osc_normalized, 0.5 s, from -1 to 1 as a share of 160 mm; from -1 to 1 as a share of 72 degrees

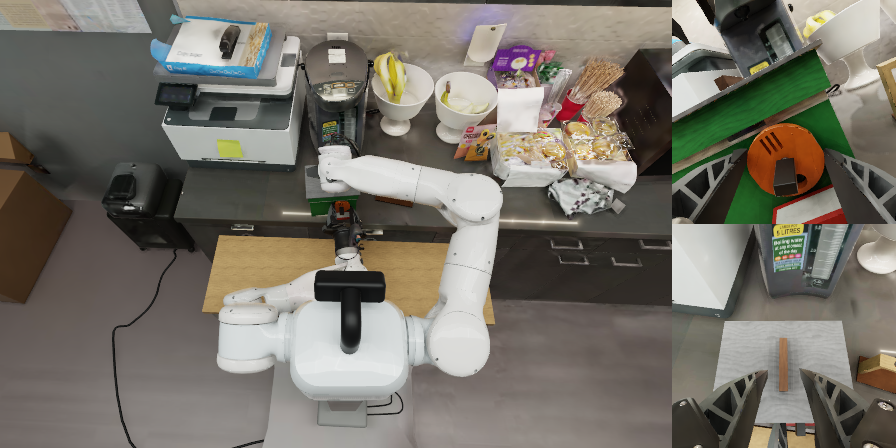R 522 53 199, 58 6 -82, 11 -99 0, 25. L 479 23 60, 99 11 1, 10 -89 -44, 60. Camera -162 16 1101, 49 2 -87, 3 -100 -1

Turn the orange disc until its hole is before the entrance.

[0.000, 0.000, 0.000, 0.000, 0.000, 0.000, 0.41, 0.000, 0.001, 0.006, 0.094, 0.011, 0.000, -0.30]
